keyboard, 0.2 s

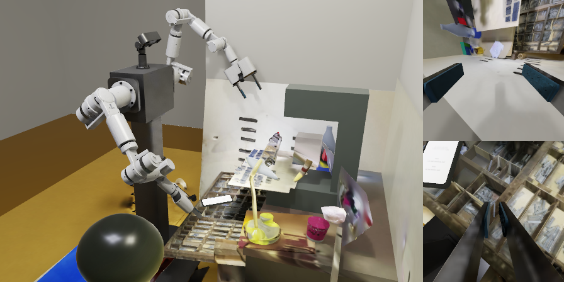R -61 964 1588, 62 77 19, 30 -1 -95, 13. L 226 454 2041, 52 83 -22, -77 56 30, 94. Camera 742, 0 34 94, 100 0 0

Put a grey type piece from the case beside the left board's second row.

R> a1 r2 x1
